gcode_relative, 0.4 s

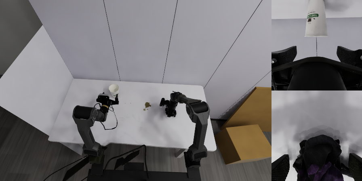R 345 -209 18, 0 1 -100, 94 -33 0, 81. L 403 260 156, 96 -10 -27, 11 99 0, 99. Camera -190 27 1077, 57 4 -82, 4 -100 -2

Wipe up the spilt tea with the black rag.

T1 G91 G1 X1.7 Y-0.6 Z-0.1 A0.1 B-0.4 C0.0 S67.3
T2 G91 G1 X0.0 Y0.0 Z0.0 A0.0 B0.0 C0.0 S99.8
